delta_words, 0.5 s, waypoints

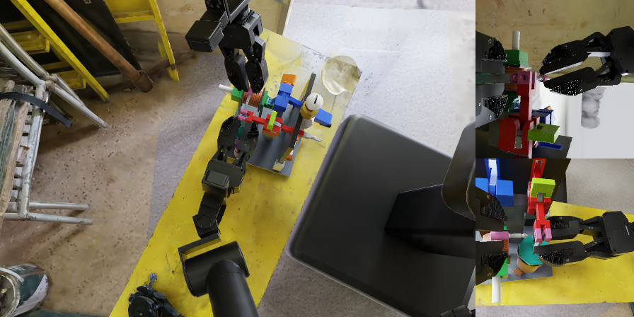R 28 699 302, 20 84 -50, -87 39 30, 11. L 12 750 233, 30 14 94, 95 -4 -30, 12. Camera 913, 0 98 20, 100 0 0

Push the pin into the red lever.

R left 1 tipaway 0 close 11 L left 1 up 15 away 1 tipaway 0 close 12
